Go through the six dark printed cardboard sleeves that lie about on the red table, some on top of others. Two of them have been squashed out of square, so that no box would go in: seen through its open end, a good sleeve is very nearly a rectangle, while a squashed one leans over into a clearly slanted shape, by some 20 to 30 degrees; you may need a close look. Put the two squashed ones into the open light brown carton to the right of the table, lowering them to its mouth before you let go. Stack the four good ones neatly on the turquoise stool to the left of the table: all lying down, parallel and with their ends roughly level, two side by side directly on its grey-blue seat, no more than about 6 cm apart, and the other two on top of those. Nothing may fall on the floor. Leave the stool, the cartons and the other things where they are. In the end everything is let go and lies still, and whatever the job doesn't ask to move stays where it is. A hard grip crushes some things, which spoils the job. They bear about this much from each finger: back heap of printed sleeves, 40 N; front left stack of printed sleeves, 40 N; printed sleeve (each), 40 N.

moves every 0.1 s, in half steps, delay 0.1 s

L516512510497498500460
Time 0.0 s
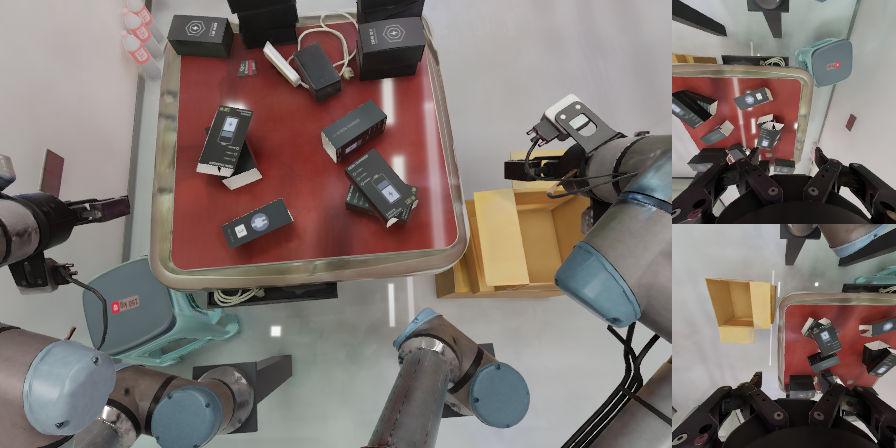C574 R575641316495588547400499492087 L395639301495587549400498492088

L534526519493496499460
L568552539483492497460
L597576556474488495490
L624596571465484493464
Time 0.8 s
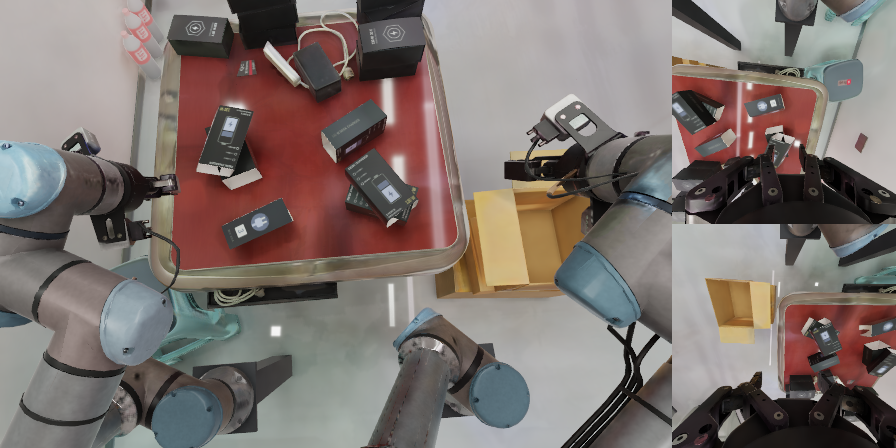C574 R575641316495588547400499492087 L416656314496596527402501482040

L665622589433470480500
L666624587433468477500
L668624589433466474500
L668624589433466471500
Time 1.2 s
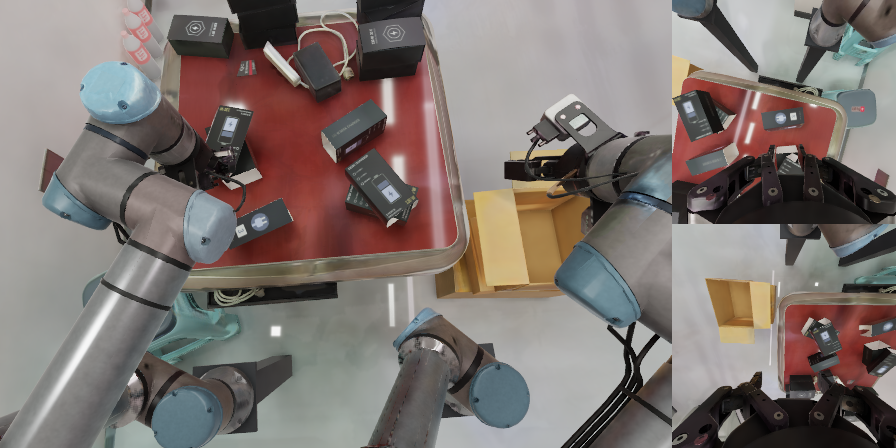C574 R575641316495588547400499492087 L436671324503600500405503469040

L666622590435466470500
L665622592437468467500
L665622592440468467500
L664622593446470467500
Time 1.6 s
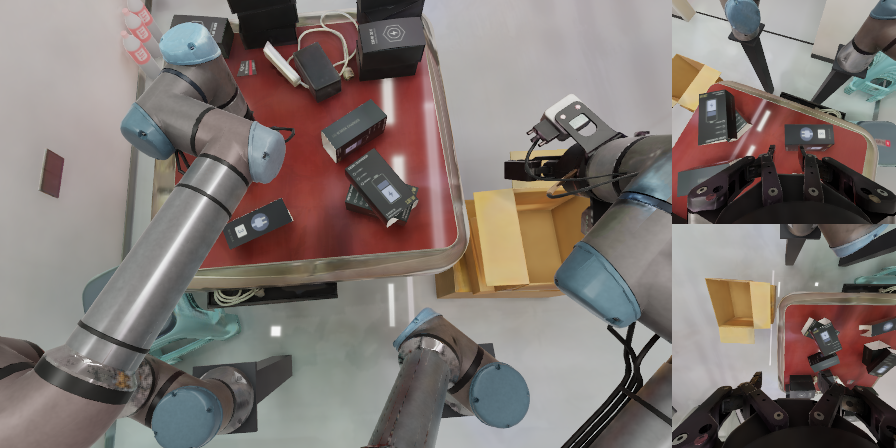C574 R575641316495588547400499492087 L456685335517595475411504455040

L664620593449472467500
L657614589457476469500
L647608585464480474500
L628596575474484480500
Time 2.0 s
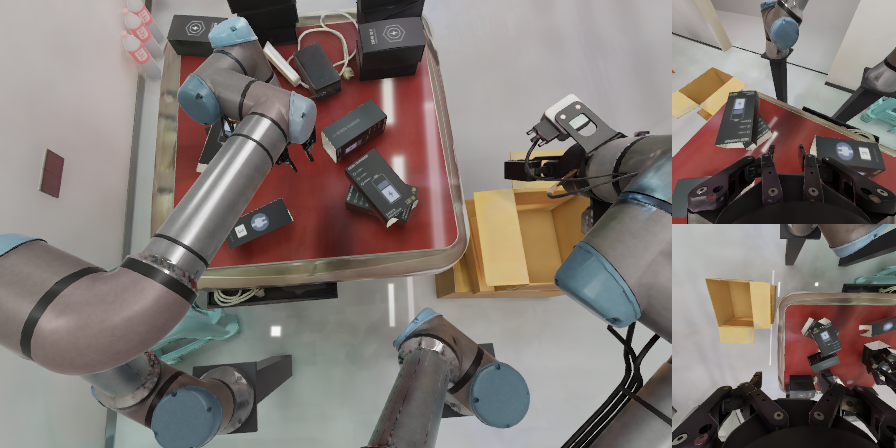C574 R575641316495588547400499492087 L476699346533585459417506445040

L612584565483490486500
L590566551489494492500
L570552540494496494500
L547534526
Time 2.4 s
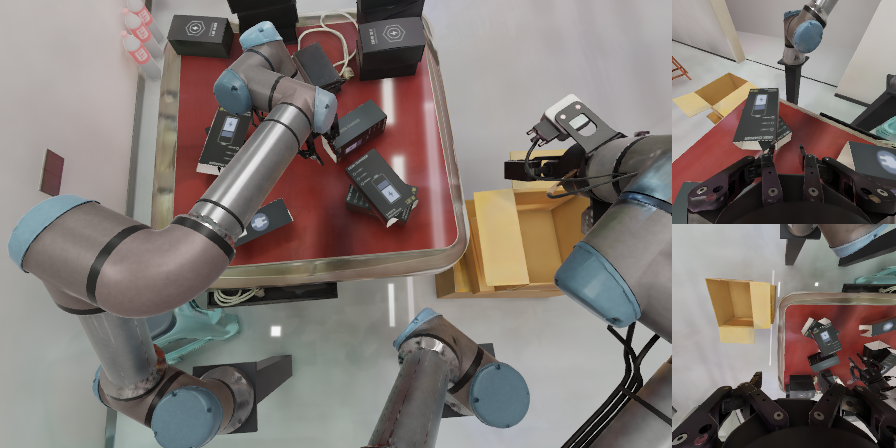C574 R575641316495588547400499492087 L488709354540580455420506441040

L530522515
L517512508
L510506504
L506504503
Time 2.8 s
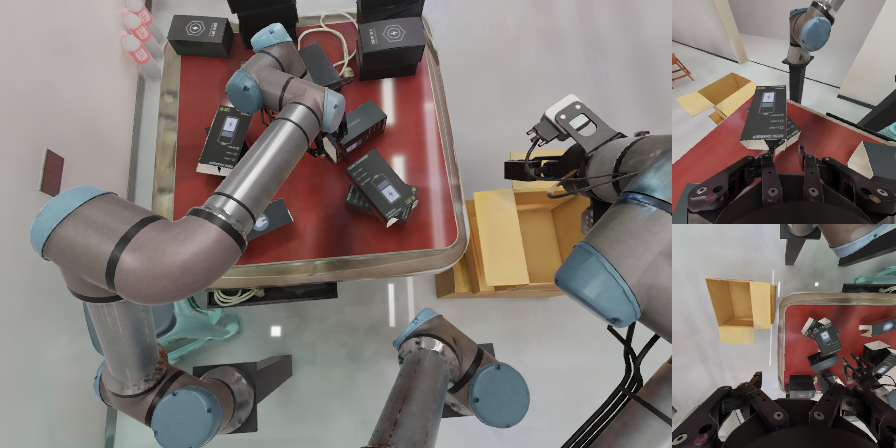C574 R575641316495588547400499492087 L491711355540580455420507440040

L504502501
hold
hold
hold
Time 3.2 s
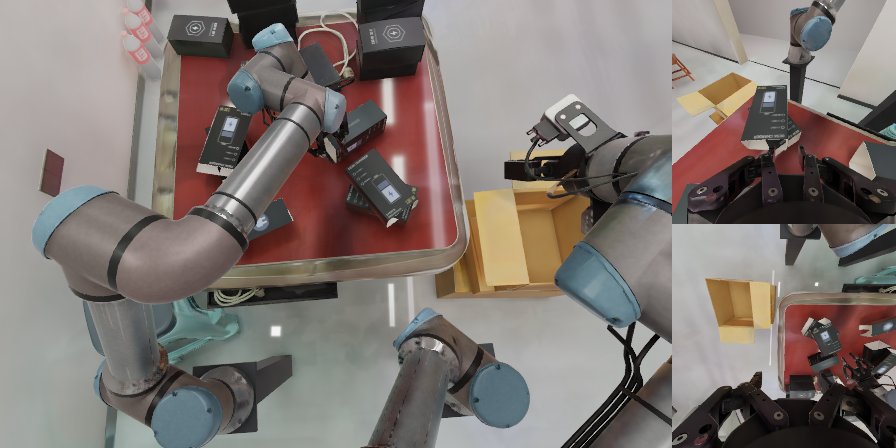C574 R575641316495588547400499492087 L492711356541579455420507440040

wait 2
L506526497
L513550493
L522576483499502501500
L531594471
L534592466
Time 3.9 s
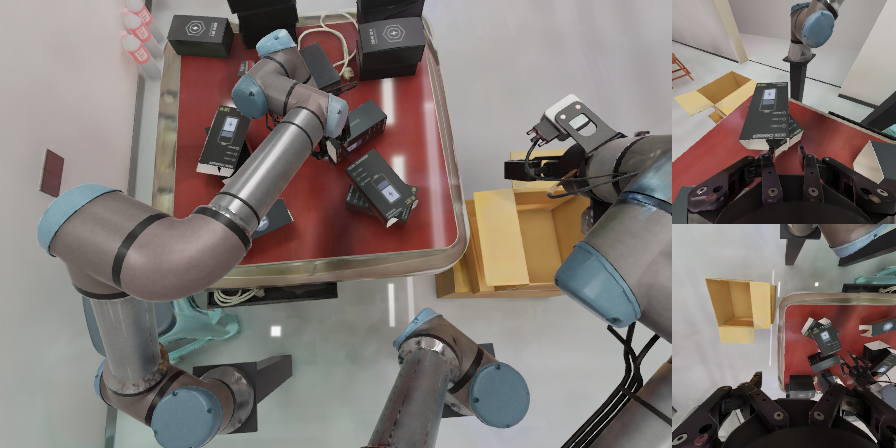C574 R575641316495588547400499492087 L494717355540580455420507440040

L535586461
L529570464
L524556470
L515538479
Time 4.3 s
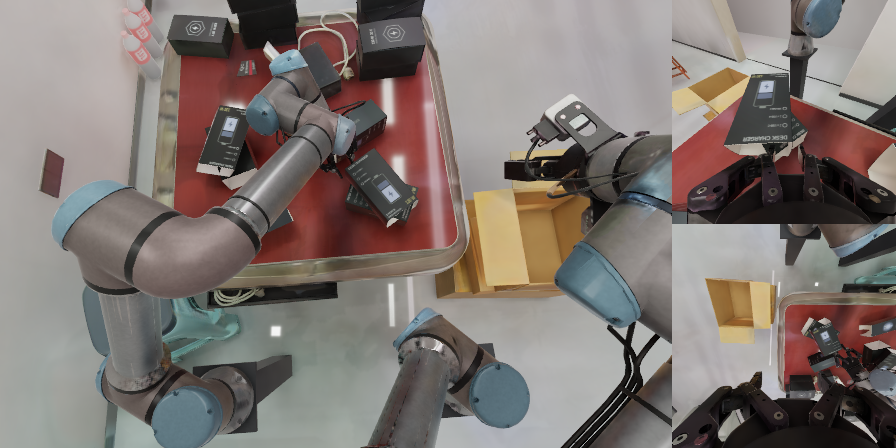C574 R575641316495588547400499492087 L498727350540580454420506441040

L510524487
L506514491
L503508494
L500504497
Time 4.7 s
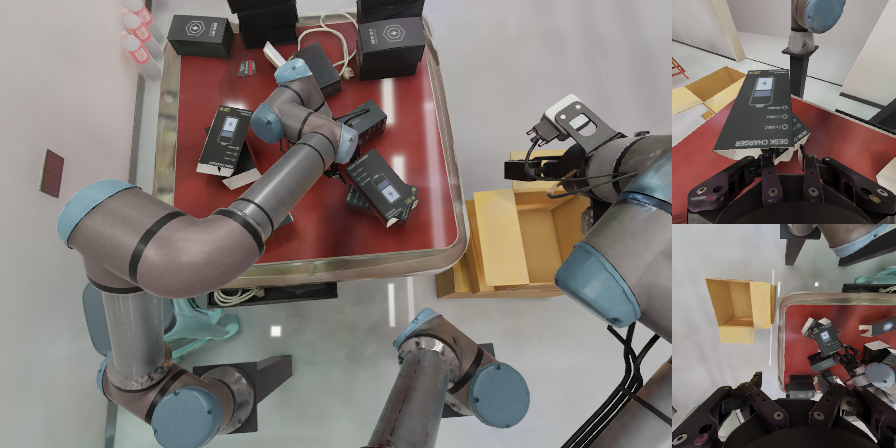C574 R575641316495588547400499492087 L499730349540580454420506441040

L500504497
hold
hold
L499502499500500500460
L500502500500500500460
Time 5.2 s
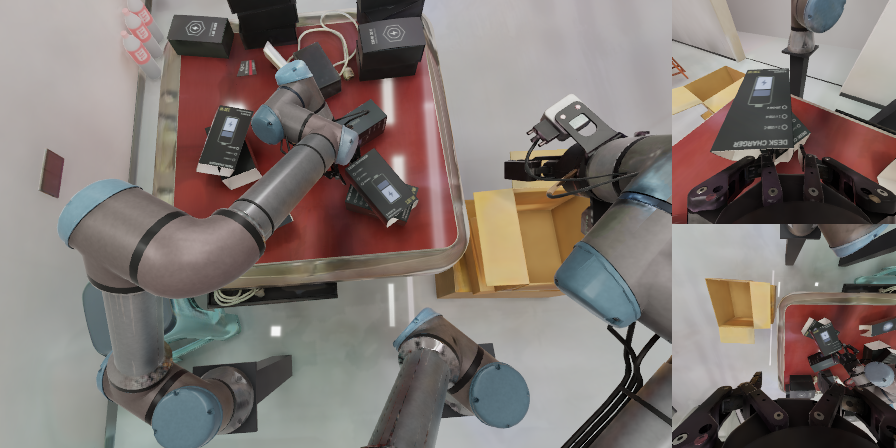C574 R575641316495588547400499492087 L499730349540579454420506441040

L500500500500500500460
hold
L500500500500500500471
L500500500500500500486
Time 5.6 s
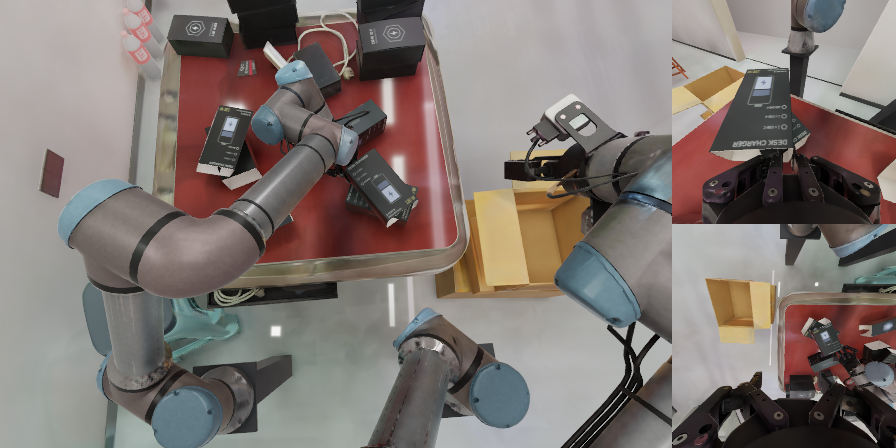C574 R575641316495588547400499492087 L499730349540579454420506441003

hold
hold
L500478500
L500454500
L500428500
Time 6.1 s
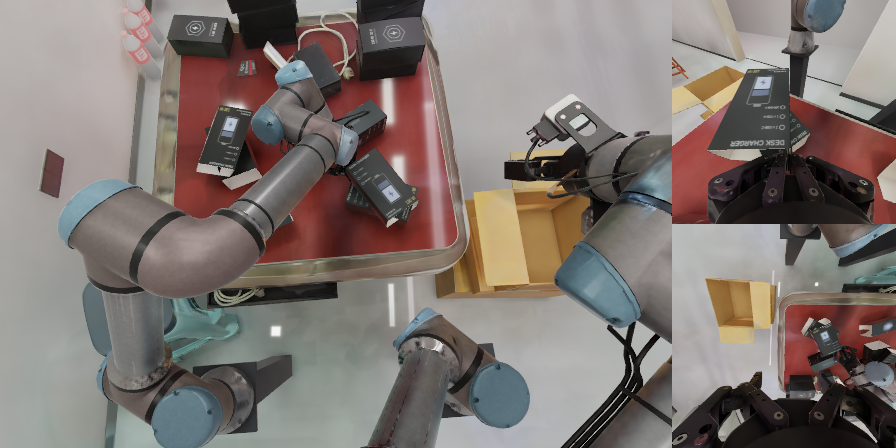C574 R575641316495588547400499492087 L499730348540579454420506441003

L501406501
L501410501
L501420501
L500442500
